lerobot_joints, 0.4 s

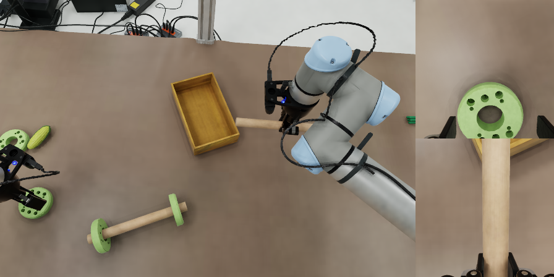R joints 52 -53 86 -90 123 -38, 586 -269 125, 0 0 -100, 100 -3 0, 27. L joints -39 -87 -110 -112 -115 -36, 352 443 54, 0 0 -100, -42 -91 0, 87. Camera 227 -29 834, 39 -2 -92, 4 -100 4
{"right_j1.pos": 52.0, "right_j2.pos": -53.0, "right_j3.pos": 86.1, "right_j4.pos": -89.8, "right_j5.pos": 122.9, "right_j6.pos": -38.4, "right_grip.pos": 31, "left_j1.pos": -39.4, "left_j2.pos": -86.8, "left_j3.pos": -110.0, "left_j4.pos": -112.4, "left_j5.pos": -114.7, "left_j6.pos": -36.3, "left_grip.pos": 99}

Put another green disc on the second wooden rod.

{"right_j1.pos": 52.0, "right_j2.pos": -53.0, "right_j3.pos": 86.1, "right_j4.pos": -89.8, "right_j5.pos": 122.9, "right_j6.pos": -38.4, "right_grip.pos": 9, "left_j1.pos": -39.6, "left_j2.pos": -86.4, "left_j3.pos": -109.5, "left_j4.pos": -113.2, "left_j5.pos": -114.7, "left_j6.pos": -35.6, "left_grip.pos": 100}
